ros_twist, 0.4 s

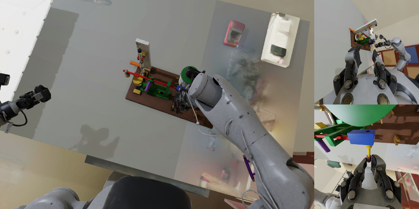R 449 -39 184, 0 26 -97, -10 -96 -26, 12. L 335 439 304, 74 -63 -24, -14 -49 86, 32. Camera 242 4 1031, 21 6 -98, 26 -97 0

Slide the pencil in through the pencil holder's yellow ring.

right_twist: {linear: {x: 0.006, y: -0.001, z: 0.000}, angular: {x: -0.01, y: 0.00, z: 0.00}}
right_gripper: {position: 0.000}
left_twist: {linear: {x: 0.000, y: 0.000, z: 0.000}, angular: {x: 0.00, y: 0.00, z: 0.00}}
left_gripper: {position: 0.032}
